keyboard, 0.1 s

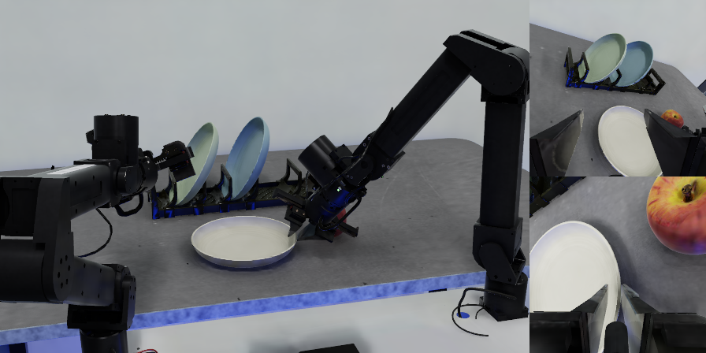R 56 524 1147, -45 74 50, 87 50 4, 14. L -174 373 1062, 20 29 94, 91 -40 -8, 66. Camera 558, 0 34 94, 100 0 0

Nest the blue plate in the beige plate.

R> d2 r4 s1 L> d5 r2 w9 k1 x12
